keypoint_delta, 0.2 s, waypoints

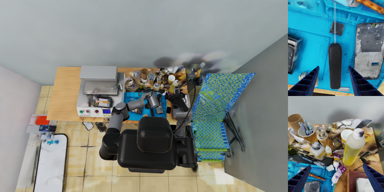R 244 1047 370, -10 57 82, 99 0 12, 103. L 63 1238 261, -1 100 0, 99 1 16, 61. Camera 1288, -1 95 30, 100 1 0

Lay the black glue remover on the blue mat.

L500501500496499500505500502
